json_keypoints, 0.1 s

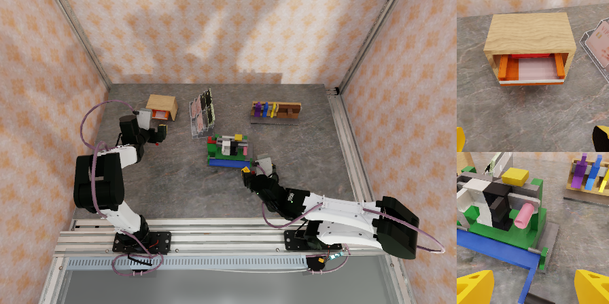R 227 -100 147, 88 23 -42, 26 -97 1, 60. L 444 317 105, 85 -10 -52, -13 -99 -3, 93. Camera -164 10 953, 49 -1 -87, -1 -100 1
{"right": {"points": [122.1, -127.9, 198.4, 217.0, -62.0, 147.1, 237.4, -138.9, 147.8]}, "left": {"points": [342.4, 328.4, 167.5, 436.9, 261.0, 103.4, 451.8, 372.5, 107.0]}}

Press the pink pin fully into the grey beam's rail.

{"done": true}
